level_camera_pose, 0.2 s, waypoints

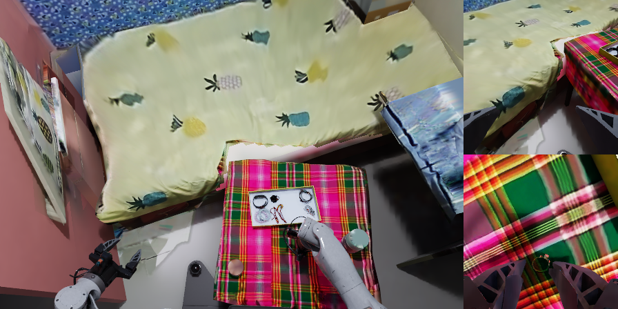R 270 1332 233, 0 100 0, 49 0 87, 30. L -363 1107 197, 33 59 74, 91 2 -42, 79. Camera 1357, -1 90 44, 100 1 0
R568833308500600500549500587030 L409777299533559574591502458079

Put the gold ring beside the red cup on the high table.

R568835309501600500548499588031
